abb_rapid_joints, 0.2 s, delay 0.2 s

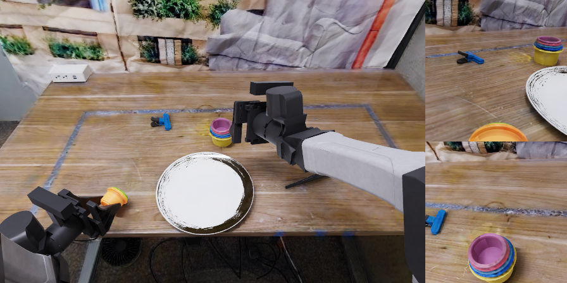R joints 20 110 77 9 -2 11, 513 -48 136, 85 34 -40, 28 -94 -19, 74. L joints 30 106 21 72 57 8, 358 299 45, 89 -45 -12, -45 -89 4, 45. Camera 4 36 626, 70 0 -72, -2 -100 -2
T_ROB_R: MoveAbsJ [20.1,109.6,76.6,9.1,-1.6,11.5], vmax, fine, tool0;
T_ROB_R: g_MoveTo 73.7;
T_ROB_L: MoveAbsJ [30.2,105.7,21.0,72.4,56.6,7.7], vmax, fine, tool0;
T_ROB_L: g_MoveTo 45.2;

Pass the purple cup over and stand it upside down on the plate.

T_ROB_R: MoveAbsJ [21.6,113.3,80.3,8.3,-0.1,2.4], vmax, fine, tool0;
T_ROB_R: g_MoveTo 73.9;
T_ROB_L: MoveAbsJ [30.0,105.9,21.2,72.3,56.6,8.3], vmax, fine, tool0;
T_ROB_L: g_MoveTo 26.7;
